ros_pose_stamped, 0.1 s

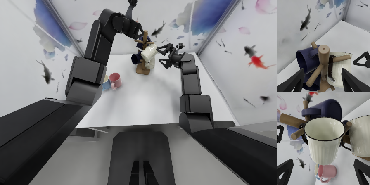R 687 -112 213, 61 77 -19, 18 -37 -91, 99. L 738 21 324, 59 -64 -50, -74 -68 0, 59. Base. Camera 217 23 553, 50 0 -87, -1 -100 0
right_pose: {position: {x: 0.6866, y: -0.1122, z: 0.2130}, orientation: {x: -0.763, y: 0.112, z: -0.321, w: 0.549}}
right_gripper: {position: 0.0994}
left_pose: {position: {x: 0.7378, y: 0.0212, z: 0.3237}, orientation: {x: 0.792, y: -0.348, z: 0.460, w: 0.202}}
left_gripper: {position: 0.0588}
base: {forward: 0.0000, left: 0.0000, turn_left: 0.000}

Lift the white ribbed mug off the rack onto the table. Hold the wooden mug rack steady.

right_pose: {position: {x: 0.6867, y: -0.1106, z: 0.2119}, orientation: {x: -0.764, y: 0.112, z: -0.319, w: 0.550}}
left_pose: {position: {x: 0.7378, y: 0.0208, z: 0.3232}, orientation: {x: 0.792, y: -0.348, z: 0.459, w: 0.202}}
left_gripper: {position: 0.0597}
base: {forward: -0.0003, left: 0.0000, turn_left: 0.000}
